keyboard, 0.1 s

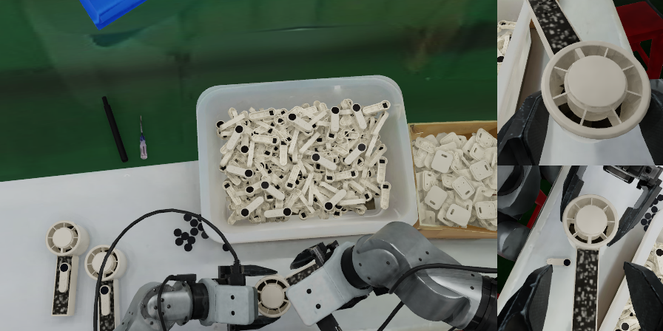R 80 689 16, -46 87 -17, -51 -10 85, 53. L 34 757 3, 90 43 7, 3 11 -99, 56. Camera 867, 0 97 26, 100 0 0

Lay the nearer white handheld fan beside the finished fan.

L> a7 r4 w5 k1 q4 l3 x14
